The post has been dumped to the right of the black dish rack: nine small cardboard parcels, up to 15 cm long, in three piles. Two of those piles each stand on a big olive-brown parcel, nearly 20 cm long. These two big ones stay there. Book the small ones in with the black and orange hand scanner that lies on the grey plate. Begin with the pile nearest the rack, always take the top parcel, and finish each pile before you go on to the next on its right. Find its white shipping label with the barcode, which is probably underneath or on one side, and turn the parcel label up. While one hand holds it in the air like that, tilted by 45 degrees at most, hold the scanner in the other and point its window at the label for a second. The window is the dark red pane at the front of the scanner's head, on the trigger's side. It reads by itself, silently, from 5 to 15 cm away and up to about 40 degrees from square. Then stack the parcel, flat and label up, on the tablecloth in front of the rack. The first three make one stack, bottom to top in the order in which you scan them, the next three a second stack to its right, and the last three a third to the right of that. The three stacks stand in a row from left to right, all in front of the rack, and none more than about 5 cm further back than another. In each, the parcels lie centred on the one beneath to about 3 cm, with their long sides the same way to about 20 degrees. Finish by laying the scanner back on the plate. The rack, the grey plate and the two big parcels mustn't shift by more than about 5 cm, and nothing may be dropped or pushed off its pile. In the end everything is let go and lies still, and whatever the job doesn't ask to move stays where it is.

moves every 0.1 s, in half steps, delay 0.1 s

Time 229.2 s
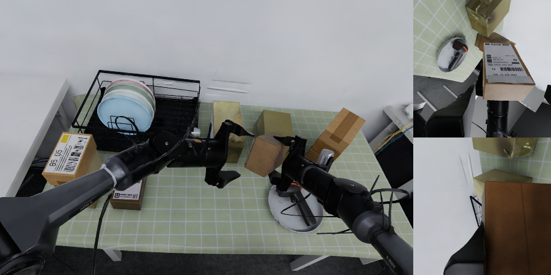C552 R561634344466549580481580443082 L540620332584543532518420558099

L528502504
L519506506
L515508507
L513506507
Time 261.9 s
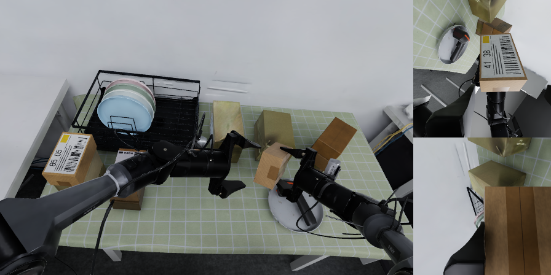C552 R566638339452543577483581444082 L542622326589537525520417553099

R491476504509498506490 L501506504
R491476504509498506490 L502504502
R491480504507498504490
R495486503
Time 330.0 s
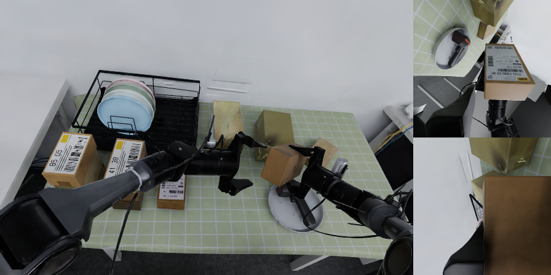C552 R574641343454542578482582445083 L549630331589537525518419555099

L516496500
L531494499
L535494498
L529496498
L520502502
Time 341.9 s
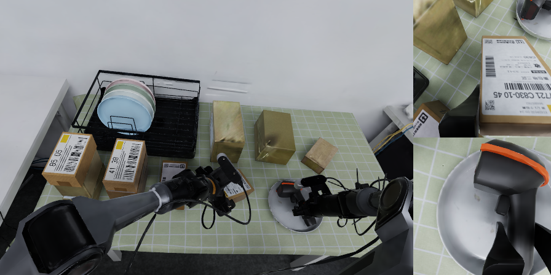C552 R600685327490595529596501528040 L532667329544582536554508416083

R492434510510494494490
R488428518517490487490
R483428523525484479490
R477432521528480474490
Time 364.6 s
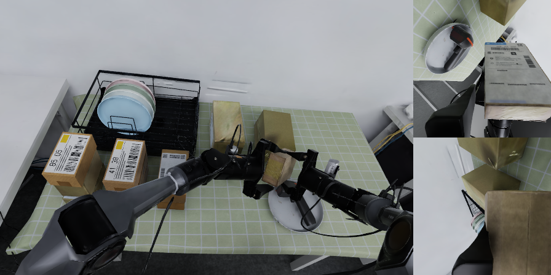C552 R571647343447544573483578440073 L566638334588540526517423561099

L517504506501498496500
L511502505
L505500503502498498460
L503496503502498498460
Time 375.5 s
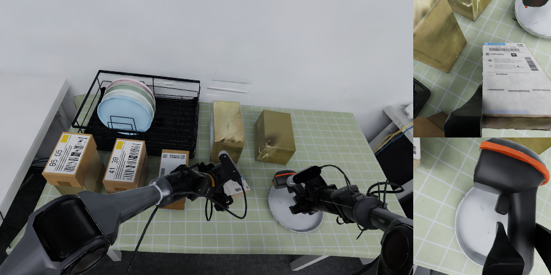C552 R593667330502588548586474544040 L533669333547581535547510412076

R482434525538488469490
R482432525538486467490
R482430525538486467490
R483428523538488469490
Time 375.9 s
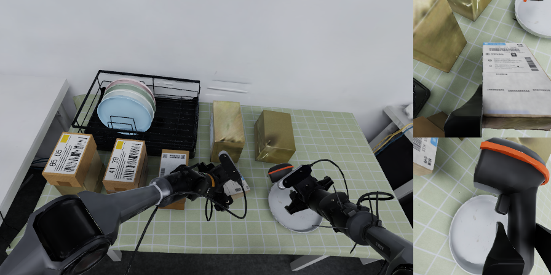C552 R587658334510576565572450547040 L533669333547581535547510412076

R483424523538488467490
R483424521538490467490
R484424519536490469490
R484422515535492471490
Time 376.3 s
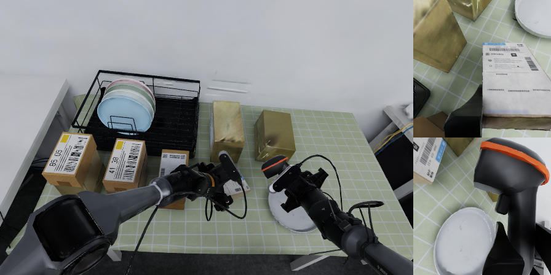C552 R582650336514563576558432546040 L533669333547581535547510412076

R493442511527496481490
R503460507519502490490
R509474504511506498490
R509478504510506500490
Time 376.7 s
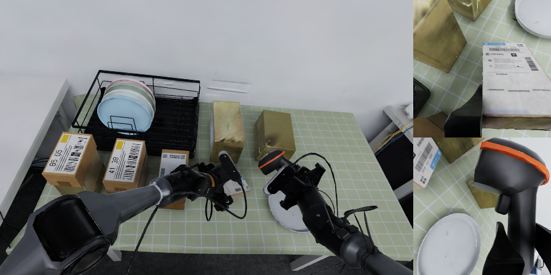C552 R580645337516556581549424543040 L533669333547581535547510412076

R509480504510506502490
R509478504510506502490
R507482504508506500490
R505488503504504499490
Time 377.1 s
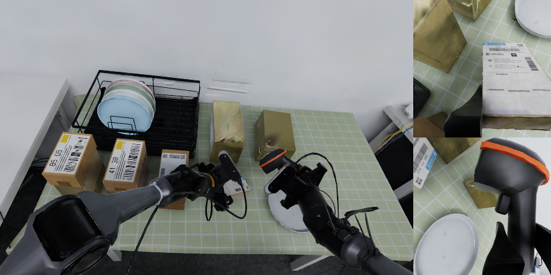C552 R581643337517554583551423539040 L533669333547581535547510412076

R503494503
hold
hold
R500496502
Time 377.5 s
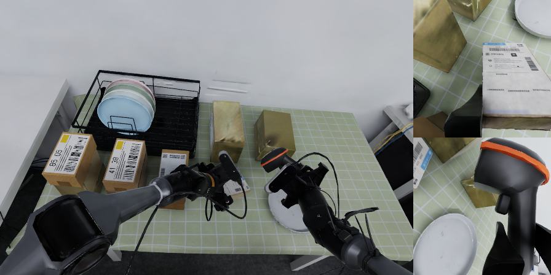C552 R582643337518553583551423539040 L533669333547581535547510412076

R500496502
hold
hold
hold
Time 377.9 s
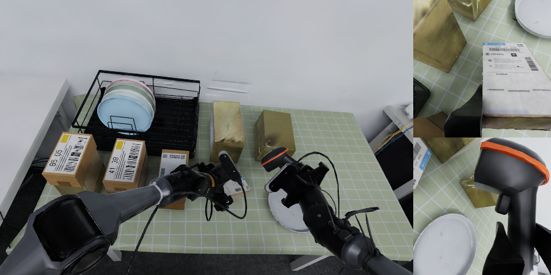C552 R582643337518553583551423538040 L533669333547581535547510412076

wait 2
R507518497494504509490 L487486503505492489490
R518534494485508519490 L474470508509484479490
R523550491477512528490 L464454513512476472490
R523562489473514531490 L461438520519470469490
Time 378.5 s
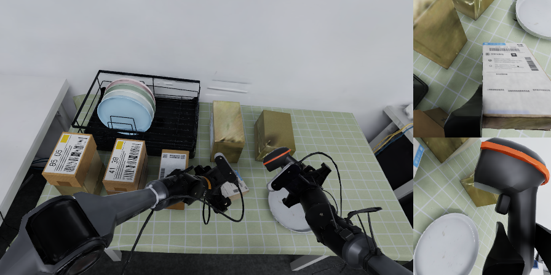C552 R585646337518559578561431539040 L529667332551576540555507417076

R524566485470514532490 L458434521521466470490
R524566483470516532490 L454436521521464472490
R522564482468516532490 L451442518520460476490
R522564482468514532490 L447448517519460480490
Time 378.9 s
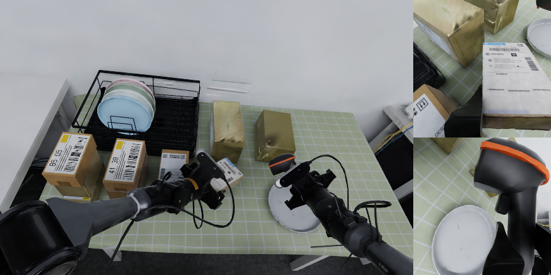C552 R589654335514571569573446541040 L523660335552565556570505429076

R521562480468516532490 L446456513520458484490
R521562478468516532490 L445460508518458485490
R520560476468516534490 L443464506517456487490
R520560476468516534490 L441468505517456489490
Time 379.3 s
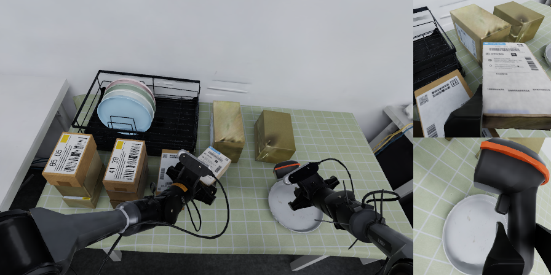C552 R594662333508582556585465539040 L515655336541555572586504448076

R518560473466516533490 L439472505514456491490
R517562471466516533490 L439474505514454493490
R517562469468516534490 L440476503513454495490
R517562469468516532490 L440478501513454497490
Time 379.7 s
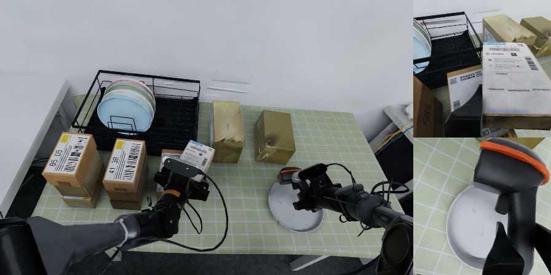C552 R599671330498591541593487533040 L505652337521547586597501476076

R508564473474512527490 L439488499511456496490
R499564477478508524490 L439496497511456498490
R493548478486502515490 L458502497506470499490
R491536486492500510490 L474518496504482501490
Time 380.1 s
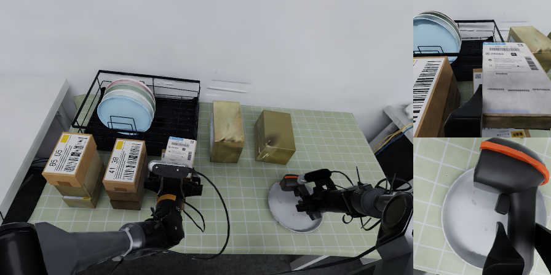C552 R601679329492594533596498529040 L497650336503543590600501496076

R490530488494500507490 L488526499502492500490
R490530488494500507490 L494528499
R493528486497500505490 L498524500
R491526486495500505490 L500518500
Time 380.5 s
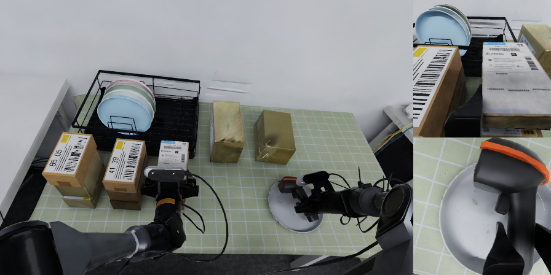C552 R601682329491594533596499529040 L495655336499544590600499501076

R491524484495500505490 L502516500
R489522483494500507490 L502516500
R487522483494498507490 L502516500
R488522481494498507490 L502514500
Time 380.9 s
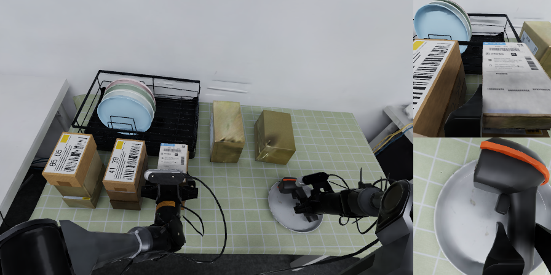C552 R602683330492594534596498529040 L495658336499543590600499501076

R488520481494500507490 L502510500
R488516481494500507490 L502504500
R488514481494500507490 L502504500
R488514481494500507490
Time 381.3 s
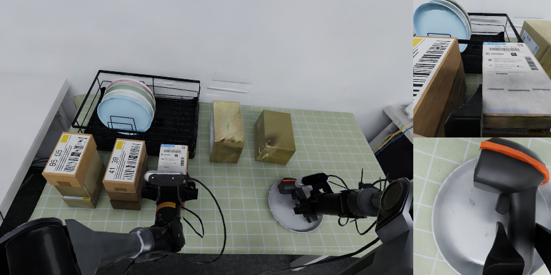C552 R602684329492594533596498529040 L495658336499543590600499501076

R486514480494500507490
R487510485495500505490
R490506492
R493502496
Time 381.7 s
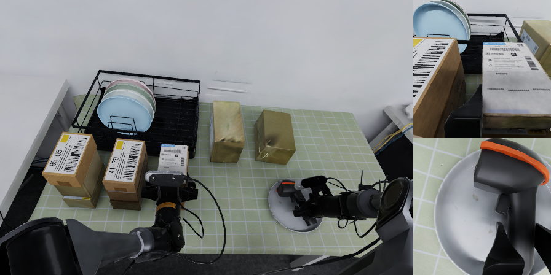C552 R601686327491594532596500528040 L495659336500542591600500500076

R494502499
R494500499
R496500499
hold
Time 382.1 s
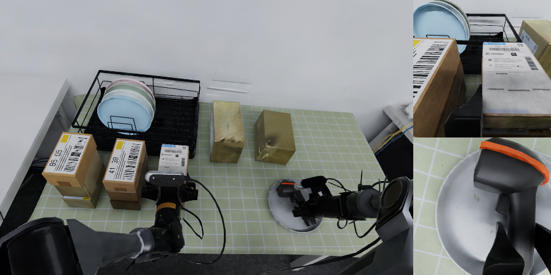C552 R601686327490594531596501528040 L495659336500542591600501500076

hold
R498500502500498500531 L500500500500500500524
R498500500500498500531 L500500500500500500524
R500500500502500500526 L500500500500500500520
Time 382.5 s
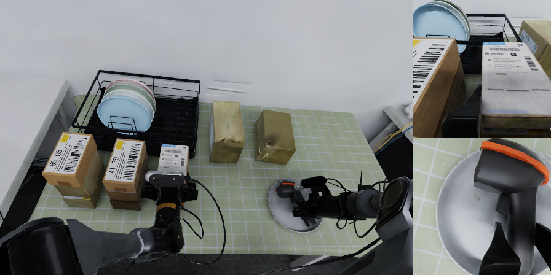C552 R600686327490594531596501528063 L495659336500542591600501500097

R502500500500500500506
hold
hold
hold
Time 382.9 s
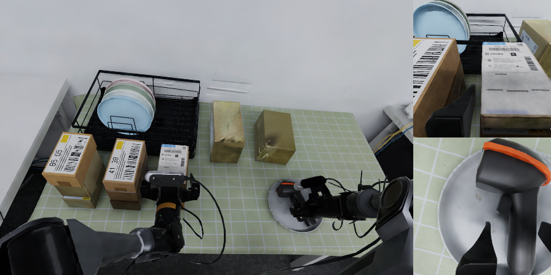C552 R600686327489594531596502528069 L495659336500542591600501500099

hold
hold
R502490498 L499494485
R502480498 L500488471
R503462495 L500478453
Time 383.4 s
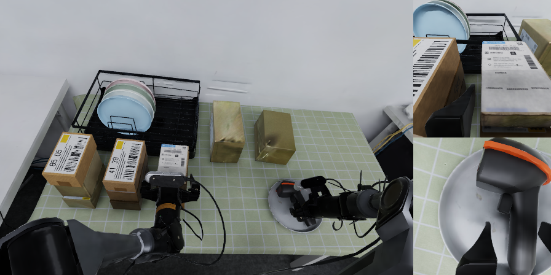C552 R600685326489595530596502529069 L495659334501542591600502499099

R508448493 L498466444
R508438493 L495462438
R508432493 L494462435
R507430495 L494458445
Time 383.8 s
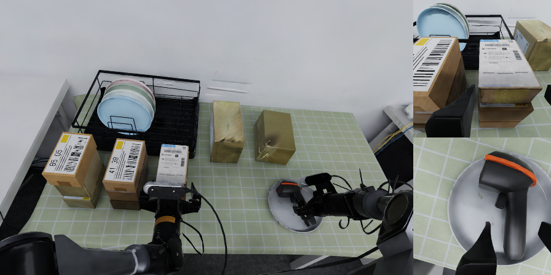C552 R600676326488594531596502529069 L496654325501542591600501498099

R507428497 L493452457
R506430499 L493444476
R506430499 L492442488
R506444499 L495458497
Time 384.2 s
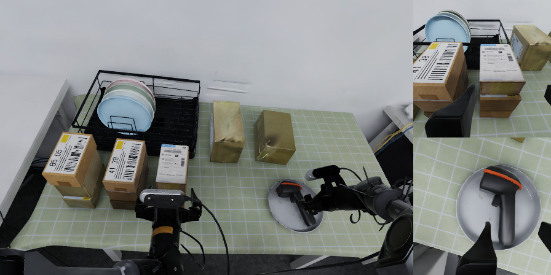C552 R600664325488594531595502530069 L495646319500542591600502499099

R506460499 L498472500
R506472501 L502486500
R505474503 L502490500
R505474503 L502488500
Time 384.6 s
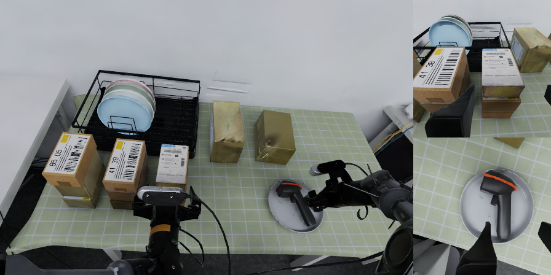C552 R600660325488595530596503529069 L495645319500542591600502499099

R505476503 L502490500
R505482503 L502490500
R507488504 L502494500
R507492504
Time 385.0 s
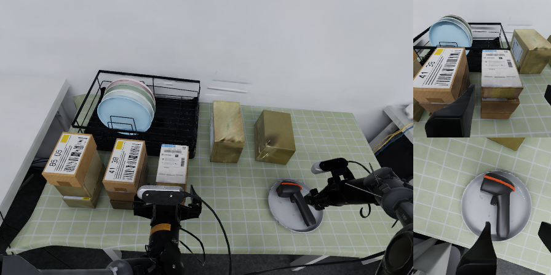C552 R600659325488595530596503529069 L495643319500542591600501500099

R507492504
R507492506
R507492506
R505494503
R503496503
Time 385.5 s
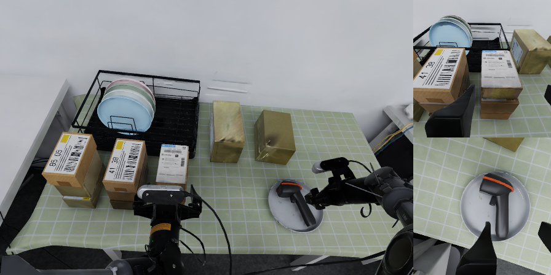C552 R600658325488594531596502529069 L495643319500542591600501500099

hold
hold
hold
hold
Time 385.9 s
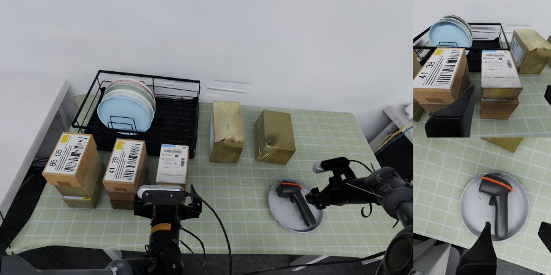C552 R600658325488594531596502529069 L495643319500542591600501500099

hold
hold
hold
hold
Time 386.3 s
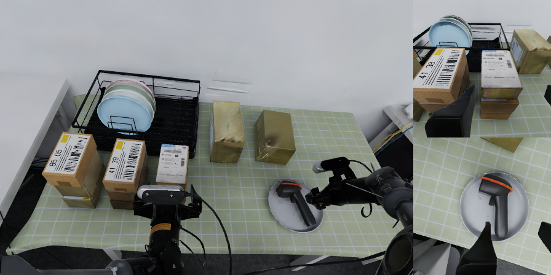C552 R600658325488594531596502529069 L495643319500542591600501500099

hold
hold
hold
hold
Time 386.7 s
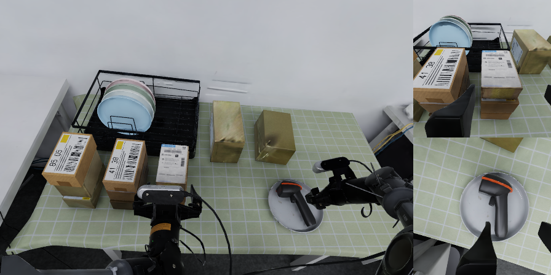C552 R600658325488594531596502529069 L495643319500542591600501500099

done
